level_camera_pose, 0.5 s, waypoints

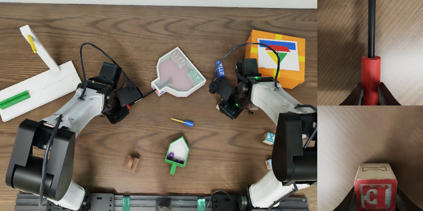R 248 873 297, -14 98 10, 66 1 75, 30. L -115 859 276, 16 98 12, 57 0 -82, 16. Camera 892, 2 95 33, 100 -2 0
R562718324486598510566501575030 L471715319516598512557500418016

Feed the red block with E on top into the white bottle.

R562718324486599510566501575000 L470715318518598512557499418000
